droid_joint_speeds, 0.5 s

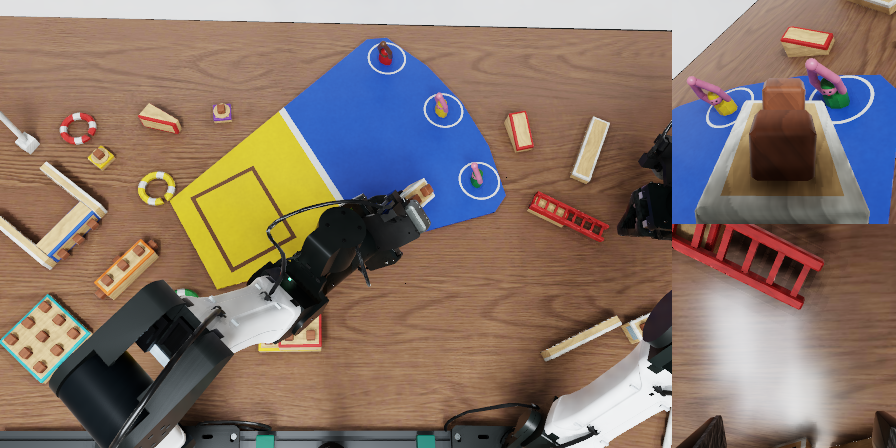R joints -34 114 95 -77 -8 -33, 308 -432 116, 2 16 -99, -3 -99 -16, 53. L joints -45 99 40 41 1 24, 334 -77 133, 67 -67 -32, -74 -56 -37, 31. Camera 15 40 893, 36 -3 -93, 0 -100 3

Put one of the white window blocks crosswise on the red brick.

[0.59, 0.05, 0.25, -0.26, -0.46, 0.98, 0.46, -0.03, 0.24, -0.07, 0.61, -0.17, 0.02, 1.00]
